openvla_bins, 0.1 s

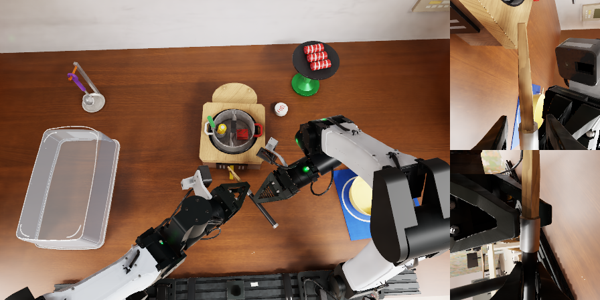R 80 113 665, -83 53 19, 29 11 95, 10. L 41 93 674, 69 -42 58, 34 -53 -78, 28. Camera 796, 0 -36 -93

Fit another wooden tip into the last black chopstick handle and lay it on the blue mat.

128 128 128 128 128 128 0 128 128 128 128 128 127 76
